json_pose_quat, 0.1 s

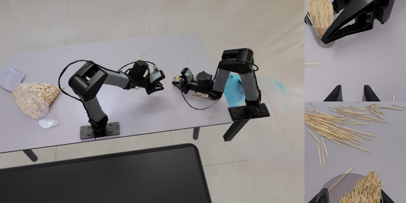R 237 -40 37, 60 76 -26, 78 -62 0, 37. L 182 56 76, 6 -81 -59, -98 -15 10, 19. Camera -468 199 1037, 50 -7 -86, -14 -99 0
{"right": {"position": [0.237, -0.040, 0.037], "rotation": [0.264, -0.713, -0.346, -0.549], "gripper": 0.037}, "left": {"position": [0.182, 0.056, 0.076], "rotation": [0.328, 0.689, -0.565, 0.315], "gripper": 0.019}}

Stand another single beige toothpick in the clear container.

{"right": {"gripper": 0.029}, "left": {"position": [0.172, 0.069, 0.091], "rotation": [0.221, 0.692, -0.638, 0.255], "gripper": 0.020}}
